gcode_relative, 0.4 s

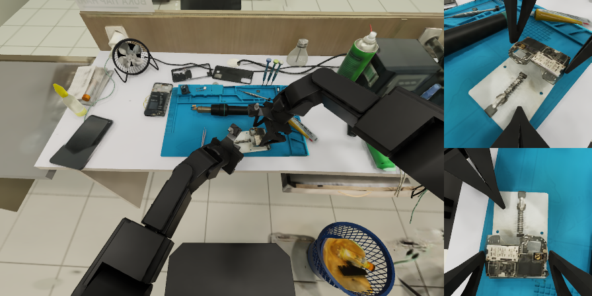R 570 -87 47, -8 47 -88, 99 17 0, 74. L 532 -17 17, 59 -57 -58, -69 -72 1, 0. Base. Camera 218 26 569, 50 1 -87, 0 -100 -1

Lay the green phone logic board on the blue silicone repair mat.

T1 G91 G1 X-0.2 Y-0.2 Z2.3 A0.1 B-0.3 C0.3 S62.5
T2 G91 G1 X-0.4 Y-0.4 Z2.4 A-0.3 B-0.2 C-0.1 S0.0
